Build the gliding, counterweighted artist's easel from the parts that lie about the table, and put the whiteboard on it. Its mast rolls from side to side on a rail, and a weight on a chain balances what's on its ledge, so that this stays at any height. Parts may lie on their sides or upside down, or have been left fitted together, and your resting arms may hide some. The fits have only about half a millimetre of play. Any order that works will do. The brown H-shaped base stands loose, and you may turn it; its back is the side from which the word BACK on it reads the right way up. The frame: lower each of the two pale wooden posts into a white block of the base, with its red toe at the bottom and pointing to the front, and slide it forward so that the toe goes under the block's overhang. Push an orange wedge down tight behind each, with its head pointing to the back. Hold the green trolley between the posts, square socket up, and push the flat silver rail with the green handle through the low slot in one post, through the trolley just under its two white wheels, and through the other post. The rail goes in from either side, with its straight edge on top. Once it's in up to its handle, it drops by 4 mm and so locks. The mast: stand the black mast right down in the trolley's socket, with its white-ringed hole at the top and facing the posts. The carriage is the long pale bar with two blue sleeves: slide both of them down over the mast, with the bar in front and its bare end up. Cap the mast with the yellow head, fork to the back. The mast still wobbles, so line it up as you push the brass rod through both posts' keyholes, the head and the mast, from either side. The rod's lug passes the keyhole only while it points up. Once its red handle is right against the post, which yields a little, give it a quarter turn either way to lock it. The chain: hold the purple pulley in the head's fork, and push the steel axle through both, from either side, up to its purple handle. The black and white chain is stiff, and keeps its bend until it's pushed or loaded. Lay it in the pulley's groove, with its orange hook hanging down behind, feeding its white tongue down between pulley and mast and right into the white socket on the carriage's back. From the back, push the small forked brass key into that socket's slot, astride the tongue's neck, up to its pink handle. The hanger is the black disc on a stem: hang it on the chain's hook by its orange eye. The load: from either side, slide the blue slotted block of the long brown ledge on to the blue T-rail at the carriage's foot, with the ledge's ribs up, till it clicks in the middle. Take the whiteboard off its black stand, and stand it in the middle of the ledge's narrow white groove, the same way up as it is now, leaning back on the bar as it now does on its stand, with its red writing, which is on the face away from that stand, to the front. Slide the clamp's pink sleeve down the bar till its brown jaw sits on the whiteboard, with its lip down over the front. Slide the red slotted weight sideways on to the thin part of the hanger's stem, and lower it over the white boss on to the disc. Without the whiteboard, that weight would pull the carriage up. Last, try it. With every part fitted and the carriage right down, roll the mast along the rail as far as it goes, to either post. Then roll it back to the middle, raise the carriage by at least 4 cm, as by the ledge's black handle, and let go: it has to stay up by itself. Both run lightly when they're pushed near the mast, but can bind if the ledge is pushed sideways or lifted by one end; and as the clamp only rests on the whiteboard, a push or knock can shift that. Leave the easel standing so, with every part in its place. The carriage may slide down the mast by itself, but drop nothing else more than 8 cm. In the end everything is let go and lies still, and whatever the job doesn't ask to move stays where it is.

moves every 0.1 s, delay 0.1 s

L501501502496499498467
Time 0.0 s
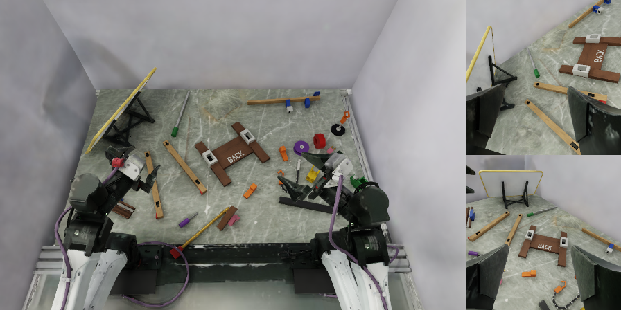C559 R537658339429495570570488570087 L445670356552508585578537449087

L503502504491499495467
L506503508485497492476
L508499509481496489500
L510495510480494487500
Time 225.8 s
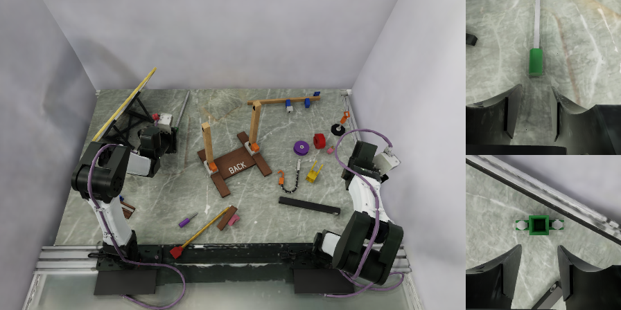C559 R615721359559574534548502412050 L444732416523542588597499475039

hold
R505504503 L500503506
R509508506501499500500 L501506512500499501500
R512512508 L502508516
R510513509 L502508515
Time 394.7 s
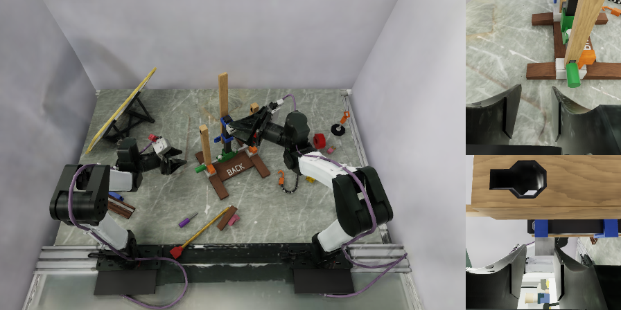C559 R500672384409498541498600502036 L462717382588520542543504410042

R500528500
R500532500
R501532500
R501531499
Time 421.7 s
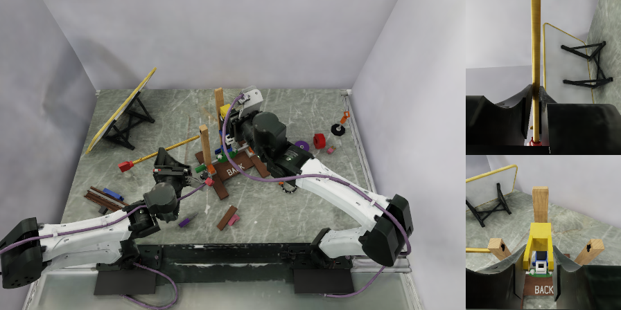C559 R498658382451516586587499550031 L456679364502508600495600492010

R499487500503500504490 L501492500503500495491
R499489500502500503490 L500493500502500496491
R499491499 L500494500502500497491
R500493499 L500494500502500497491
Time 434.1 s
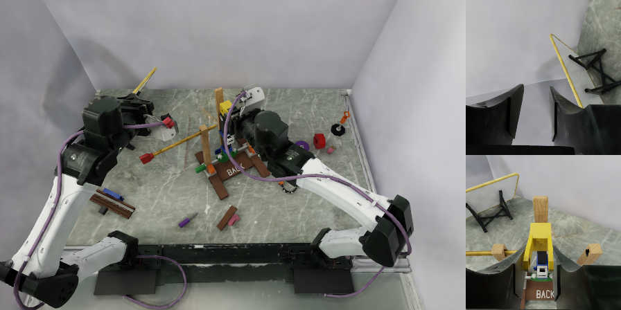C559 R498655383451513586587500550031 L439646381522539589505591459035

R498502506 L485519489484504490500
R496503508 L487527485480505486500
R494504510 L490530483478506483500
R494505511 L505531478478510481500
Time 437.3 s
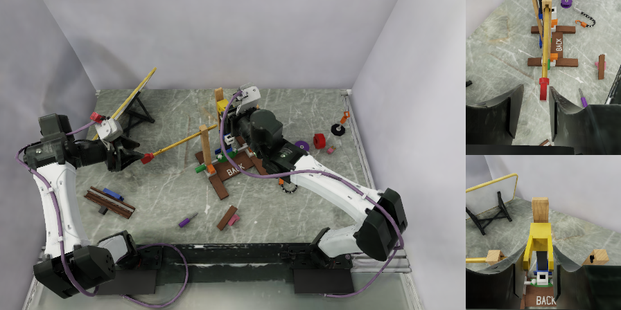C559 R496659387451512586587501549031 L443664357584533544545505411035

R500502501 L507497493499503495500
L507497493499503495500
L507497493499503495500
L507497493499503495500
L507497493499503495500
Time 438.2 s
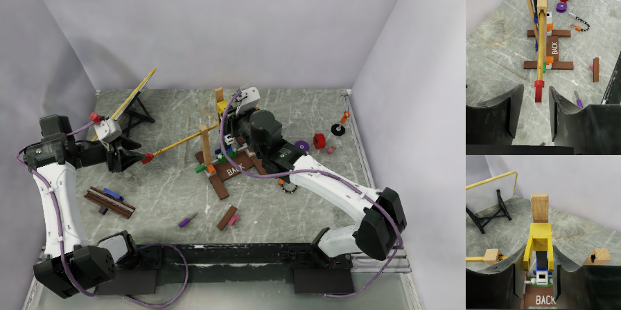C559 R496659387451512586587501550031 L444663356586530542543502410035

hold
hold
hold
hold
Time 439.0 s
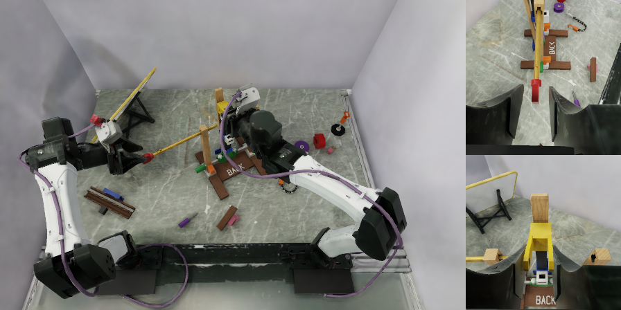C559 R496660387451513586587501550031 L444666355586529541543499410035

R500505500 L500512504
R500505500 L500512504502499502500
R500506500 L500510504
R500506500 L500510504
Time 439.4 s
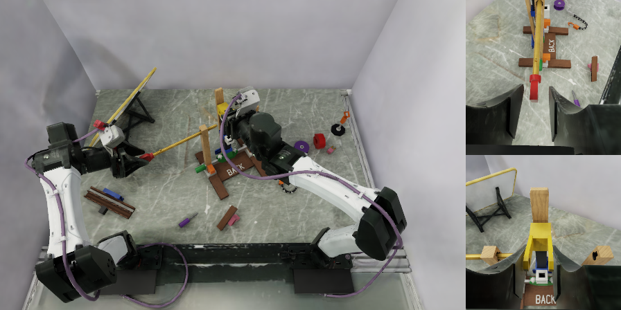C559 R496662387451513586587501550031 L444671355586529542544498410035

R500505500 L500506504502500502500
R500504500 L500505503502500502500
R500504500 L500505503502500502500
R500504500 L500506502502500502500
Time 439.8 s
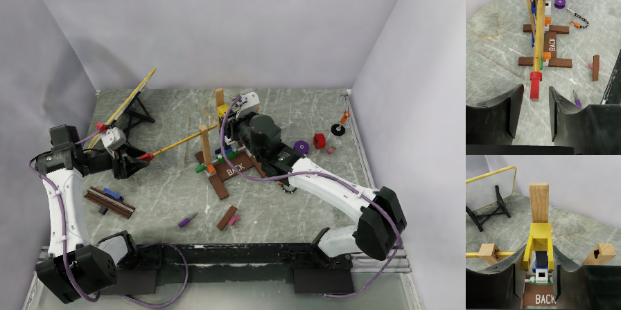C559 R496664387451513586587501550031 L444673356586529542544498410035

R500505500 L500506502502500503500
R500505500 L500506502503500503500
R500504500 L500505502503500503500
R500503500 L500503502503500503500
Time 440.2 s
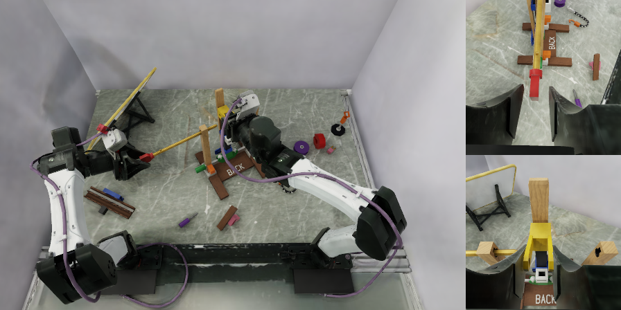C559 R496666387451513586587501550031 L444675355586529542544497410035

L500501503503500503500
L500500503503500503500
L500500502503500503500
L500500502502500502500
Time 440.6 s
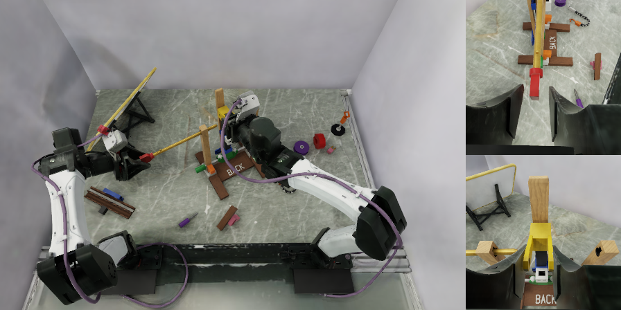C559 R496666387451512586587501550031 L444675356586529542544498410035

hold
hold
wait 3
R500502499
R500504499
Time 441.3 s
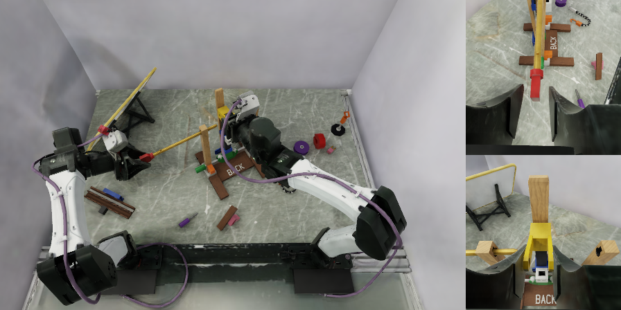C559 R496666387451512586587501550031 L445675356586528542544500410035

R500507499
R500506499
R500506499 L499502500
R499505499
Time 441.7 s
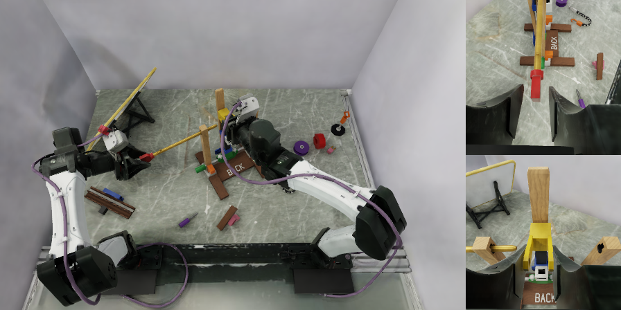C559 R496669386451513586587501550031 L444675356586529542544500410035

R499505499
R499506499
R499505499
R499505499
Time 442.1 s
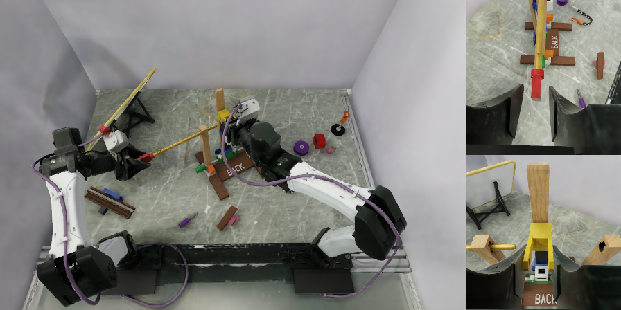C559 R496669386450511586587501550031 L444675356586529542544500410035

R499505499
R499505499
R500505499
R500505499
R500505499
R500505499
R500505499
R500505499
R500505499
R500505499
R500505499
R500505499
R500505499
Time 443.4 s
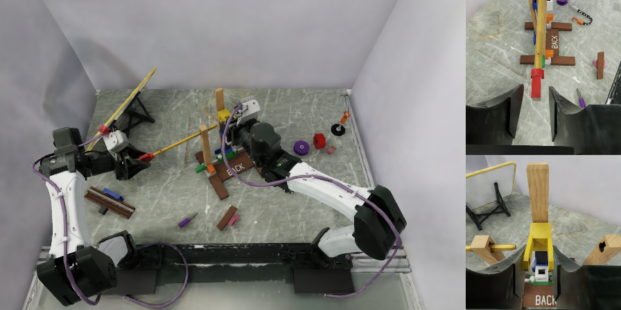C559 R496669386450511586587501550031 L444675356586529542544500410035

R500505499
R500505499
R500504499
R501504500
R501504500
R501504500
R500504499
R501505500
R501505500
R501504500
R501503498500500500490 L500500500500500500464
R502502497501500501490 L500500500500500500464
R503502496502500501490 L500500500500500500477
R505502494502500501490 L500500500500500500491
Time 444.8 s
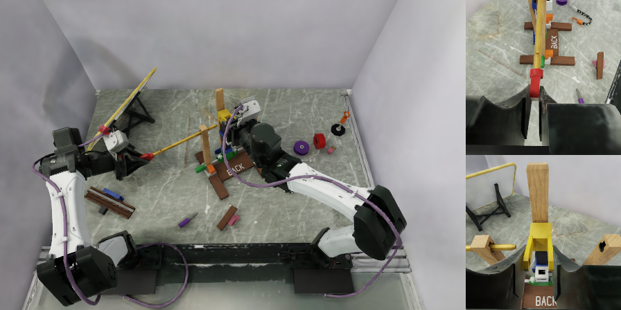C559 R496669386450509586587502550031 L444675356586529542544500410010

R505502493503500501490 L500500500500500500490
R505503493503500501490 L500500500500500500490
R504503493503500501490
R504502493503500500490
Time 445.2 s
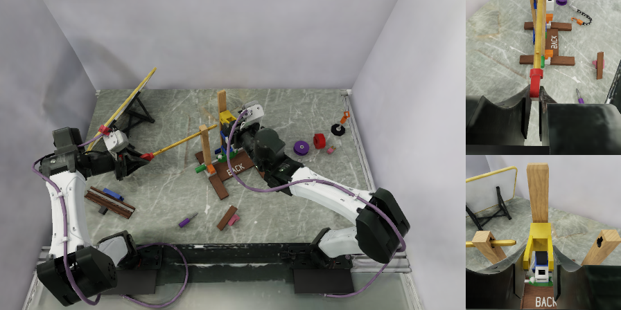C559 R498669384450505586586502550031 L444675356586529542544500410010

R503503494
R503503494502501500490
R503502496
R502502497
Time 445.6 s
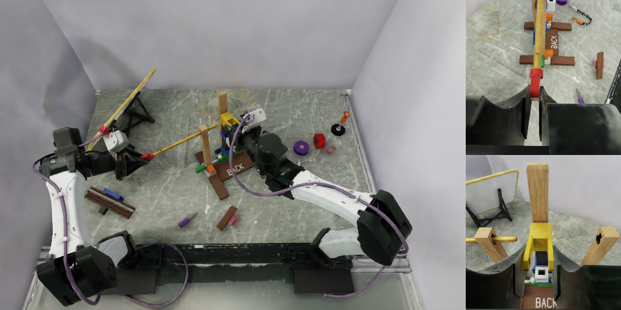C559 R499669383449502586586502551031 L444675356586529542544500410010

R502502499
R501502499
R501502499
R501502499
R501502499
R501502499
R501502499
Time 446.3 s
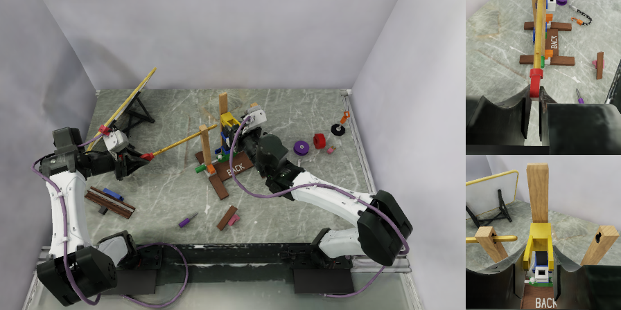C559 R499669383450501586586502550031 L444675356586529542544500410010

R501502499
R501502499
R502502500
R501502500
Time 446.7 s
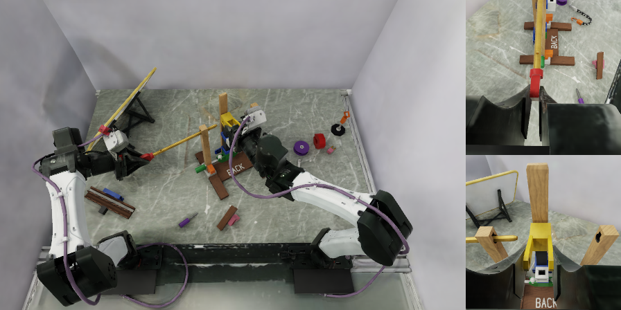C559 R499669382450501587587502550031 L444675356586529542544500410010

R501502500
R501502500
R501502500
R501502500
R501502500
R501502500
R501502500
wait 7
L501499501
L501498501500500501490
L501497501
L501496502499500502490
L501495502
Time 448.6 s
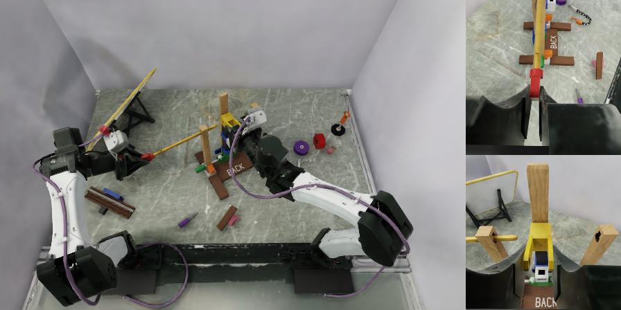C559 R499669382450501587587502550031 L445675356586530542544500410010

L501494503499500503490
L502494503499500503490
L502493503499500504490
L503494504499500503490
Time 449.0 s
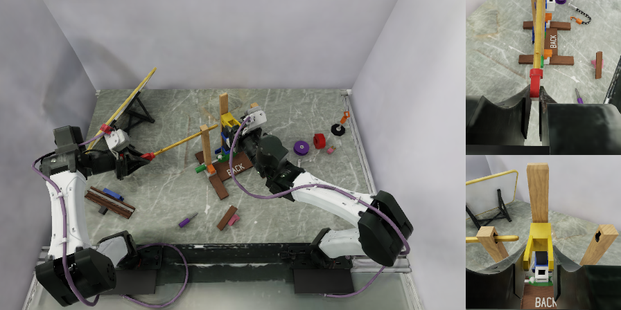C559 R499669382450501587587502550031 L445675356586531541544500410010

L504495505
L505496506
L506496506
L507496506
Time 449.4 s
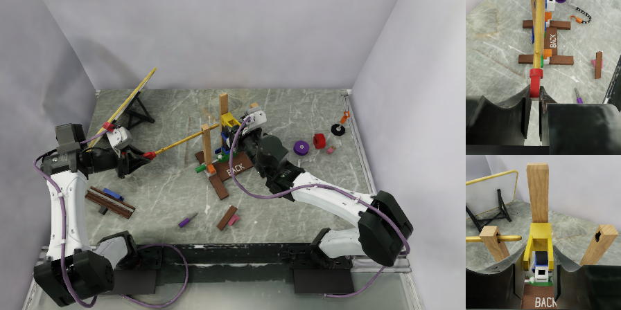C559 R499669382450501587587502550031 L446674356585533541544499410010

L508497508
L507497507
L506498507
L504498506
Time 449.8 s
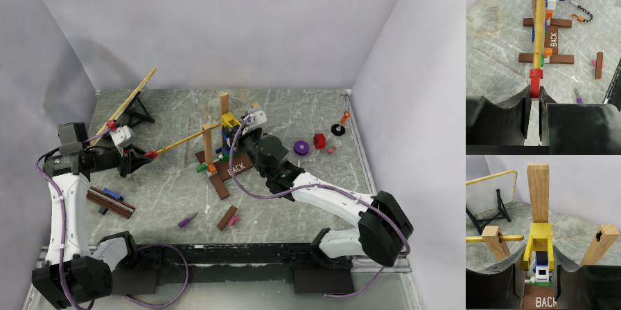C559 R499669382451501587587501549031 L447674357584535542545499411010

L504497506
L504497506502502499490
L504497506503502499490
L504497506503502499491
L504497506503502499490
R500500500 L502496505503502499490
R501499500 L500495504503502499490
L498495503503502499490
L497494501503503499490
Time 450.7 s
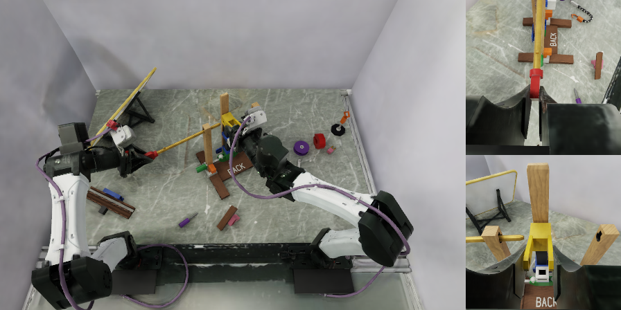C559 R499669382451501587587501549031 L447674357584535542545499411010

L496493501503503499490
L496492500503502499490
L498491499503502500490
L499492499503502499490
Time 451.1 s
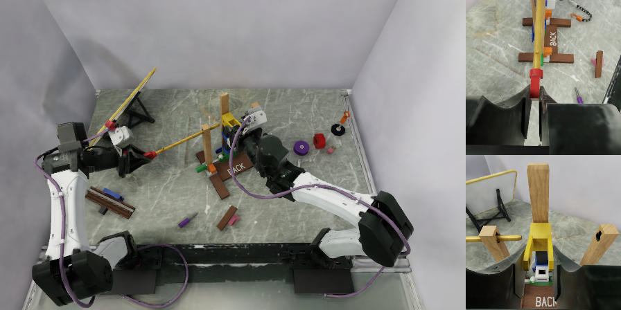C559 R499669382451502587587501549031 L446675357585534541543499410010

R499498500 L500491500503502499490
R499498500 L500491500
R499498500 L501491500
R499498500 L502491500
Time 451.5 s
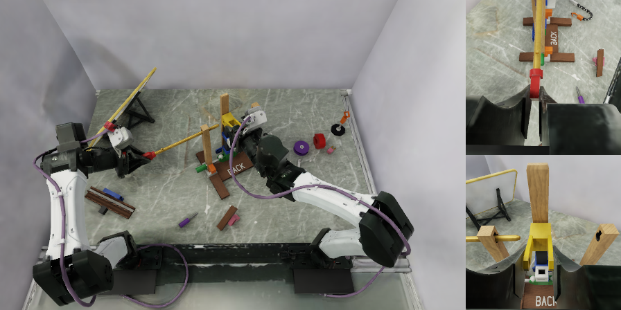C559 R499669382451502587587501549031 L446675357585534541543500410010

R499498500 L502491500
R499498500 L501491500
L501491501
L501491501
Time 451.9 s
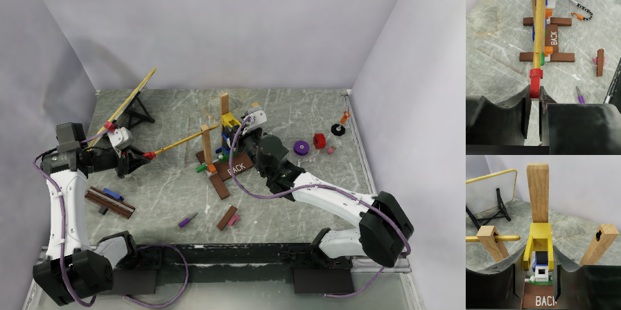C559 R499669382451502587587501549031 L446675357585534541543501410010

L501491500
L501491501
L501491501
L502491500
L501491500
L501491501
L501491501
L501491501
L501491501
L501491501
L501491501
L501491501
L501491501
L501492501
L501492500
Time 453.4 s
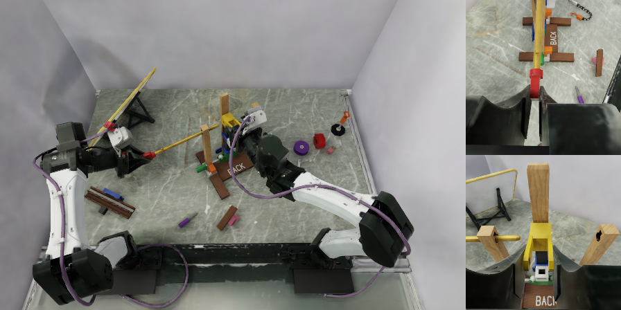C559 R499669382450502587587501550031 L446674356585535540543499410010

L501492500
L502493500503501499490
L502493501503501499490
L502493501503501499490
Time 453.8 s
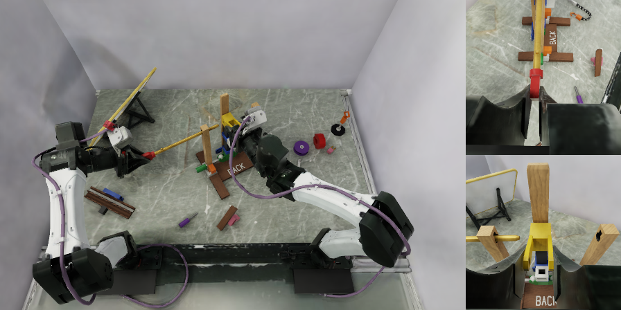C559 R499669382450502587587501550031 L446674356585535540543499410010

L503493502503501499490
L504493503503501499490
L506493504503501499490
L507493505504501499490
L508493506504501499490
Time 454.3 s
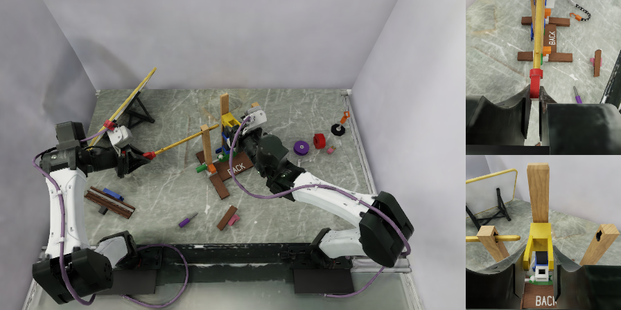C559 R499669382450502587587501550031 L446674357585535540543498410010

L508493506504501499490
L509494506505501499490
L509494506505501499490
L507495505505500499490
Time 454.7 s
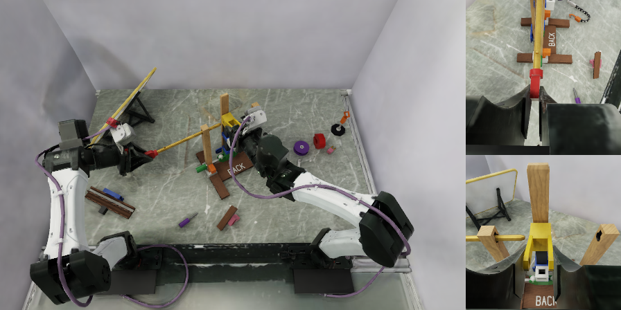C559 R499669382450502587587501550031 L448674358585535539543497410010

L505495504505500499490
L503496503505501499490
L503496503505501500490
L503496504505501500490
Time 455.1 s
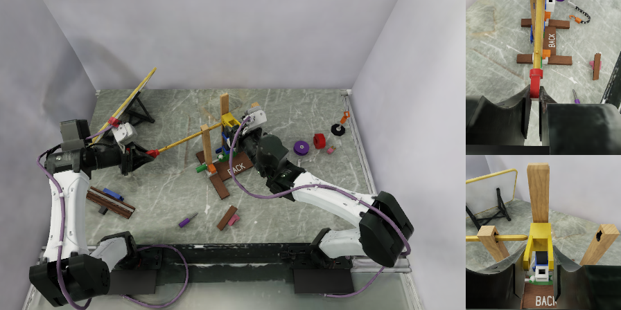C559 R499669382450502587587501550031 L449674358585535540544497410010

L503496504505501500490
L503496503505501500490
L502496503505501500490
L502496503505501500490
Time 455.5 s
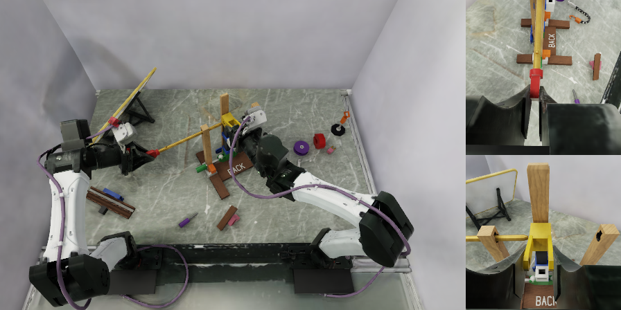C559 R499669382450502587587501550031 L449673358585535540544497410010

L502496503505501500490
L503496503505501500490
L502496503505501500490
L502496503505501500490
L502497503505501499490
L502497503505501499490
L502497503505501499490
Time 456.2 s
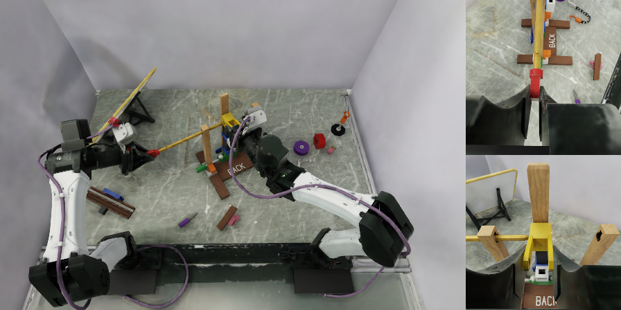C559 R499669382450502587587501550031 L449673358585535540544498410010

L502496503504501499490
L502496503504501499490
L502496502504501499490
L502496502504501499490
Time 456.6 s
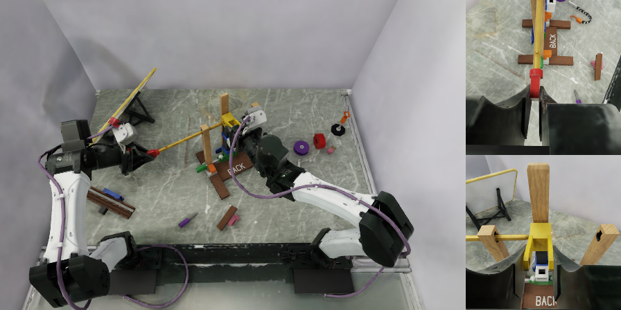C559 R499669382450502587587501550031 L449673358585535540544498410010

L502496502504501499490
L502496502503501499490
L502496502503501499490
L502496502503501499490
L502496502503501499490
L504496503503501499490
R500499501 L506497504503501499490
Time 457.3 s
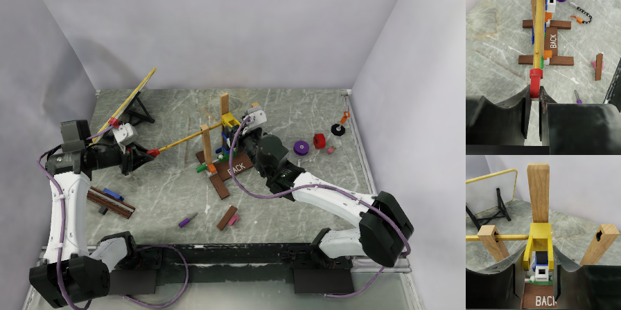C559 R499669382450502587587501550031 L449673358585535541544499410010

L507497505503501499490
L507497505
L507496504
L507497504
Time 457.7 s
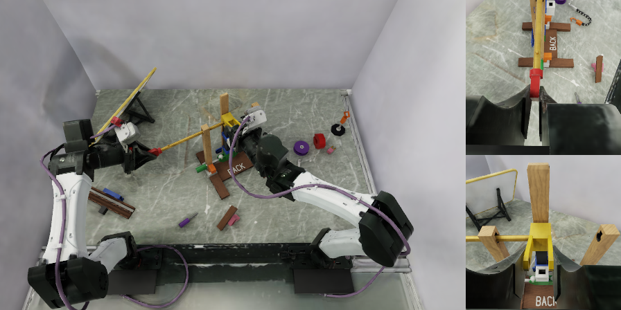C559 R499669382450502587587501550031 L451673359585534540543499410010

L506497504
L507498504
L507498504
L507499504
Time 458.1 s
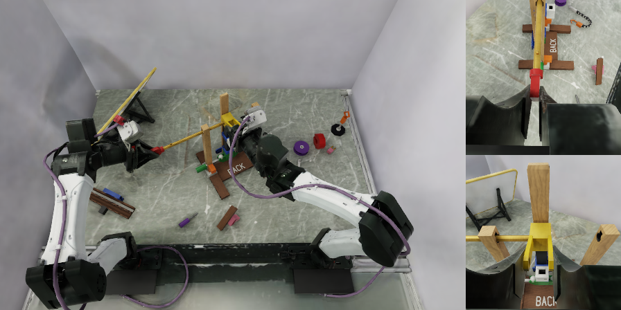C559 R499669382450502587587501550031 L452673360585533540543500410010

L507499504
L507499504
L505499503
L503499502
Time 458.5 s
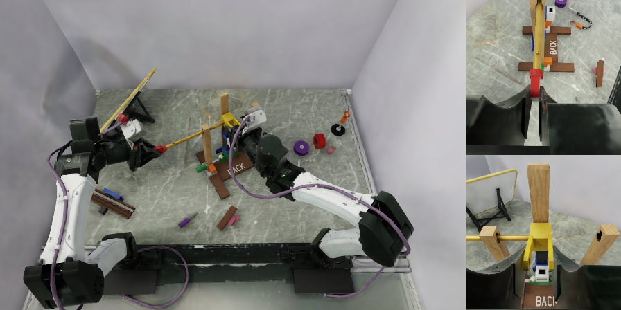C559 R499669382450502587587501550031 L454673361585533540543500410010

L502499501
L502499501
L502499501
L501499501
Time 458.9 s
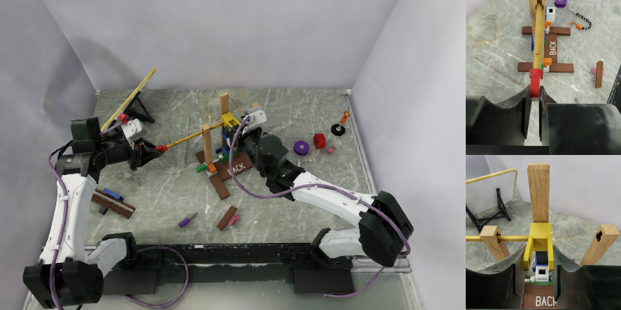C559 R499669382450502587587501550031 L454673361585533540543499410010

L501499501
L501499501
L501499501
L501499501
L501499501
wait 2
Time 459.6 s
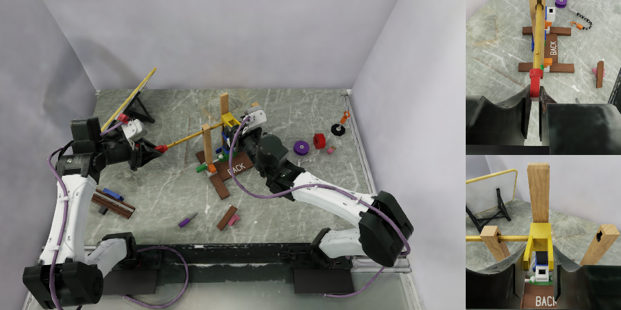C559 R499669382450502587587501550031 L454673361585533541543500410010

hold
hold
L501500501
L500501501
L503500502
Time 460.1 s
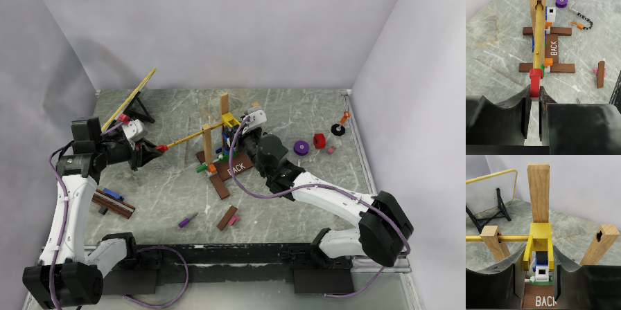C559 R499669382450502587587501550031 L454673361585533541543501410010

L504500502
L506500503
L507500503
L507500504
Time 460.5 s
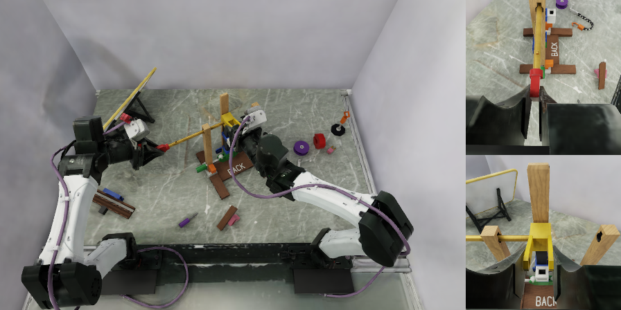C559 R499669382450502587587501550031 L456673362585533541543502410010

L507500504500500499490
L507501504
L508500505
L508500505
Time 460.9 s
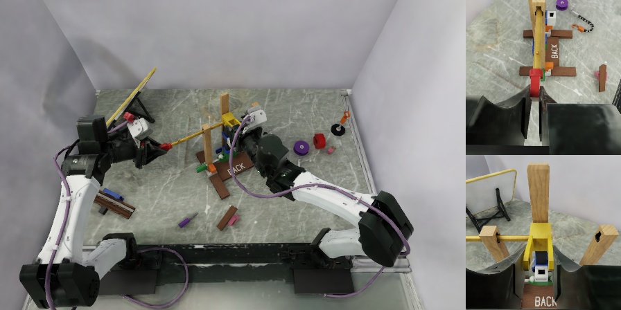C559 R499669383450502587587501550031 L458673363585533541543502410010

L508500504
L508500505
L509500506
L500500500
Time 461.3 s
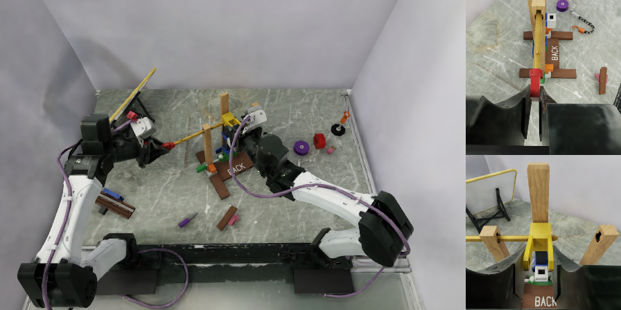C559 R499669383451502587587501549031 L459673364585533542544501410010

L500500500
hold
hold
L500500500500500500490
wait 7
R499498500500500500514 L499502501
R500496500500500501505 L498504501
